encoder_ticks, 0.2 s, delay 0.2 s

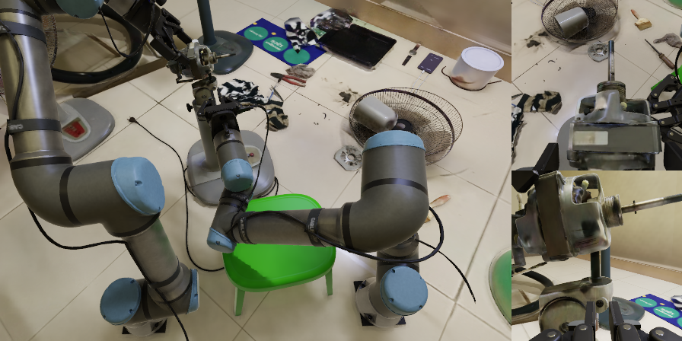R joints -15 -111 -99 29 29 2, 521 116 459, 98 21 1, 21 -98 0, 15. L joints -81 -107 -41 -127 54 98, 570 177 568, 2 -61 -79, -100 -3 0, 88. Camera -139 2 1056, 54 0 -84, -3 -100 -2
1873,780,917,2377,2374,2069,15,1121,836,1587,602,2660,3162,88

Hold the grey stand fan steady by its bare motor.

1870,777,919,2377,2377,2069,15,1119,841,1575,608,2656,3160,48
